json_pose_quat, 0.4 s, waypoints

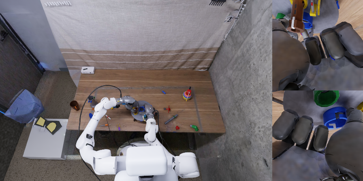R 506 -2 105, 29 41 -87, -82 58 0, 51, tips -54 -135 234, -54 -196 235, -22 -142 136, 2 -144 130, 17 -149 127. L 489 56 159, -32 -33 -89, 86 -50 -13, 30, tips -73 151 214, -73 192 216, -40 150 120, -16 154 117, 1 158 112. Camera -108 40 1402, 54 1 -84, -1 -100 -2
{"right": {"position": [0.506, -0.002, 0.105], "rotation": [0.229, -0.445, 0.857, 0.119], "gripper": 0.051, "thumb": [-0.054, -0.135, 0.234], "index": [-0.054, -0.196, 0.235], "middle": [-0.022, -0.142, 0.136], "ring": [0.002, -0.144, 0.130], "little": [0.017, -0.149, 0.127]}, "left": {"position": [0.489, 0.056, 0.159], "rotation": [0.061, 0.834, 0.497, -0.231], "gripper": 0.030, "thumb": [-0.073, 0.151, 0.214], "index": [-0.073, 0.192, 0.216], "middle": [-0.040, 0.150, 0.120], "ring": [-0.016, 0.154, 0.117], "little": [0.001, 0.158, 0.112]}}

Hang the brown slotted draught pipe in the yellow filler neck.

{"right": {"rotation": [0.229, -0.445, 0.857, 0.120], "gripper": 0.003}, "left": {"position": [0.490, 0.056, 0.157], "rotation": [0.068, 0.836, 0.495, -0.225], "gripper": 0.000, "index": [-0.072, 0.192, 0.216]}}
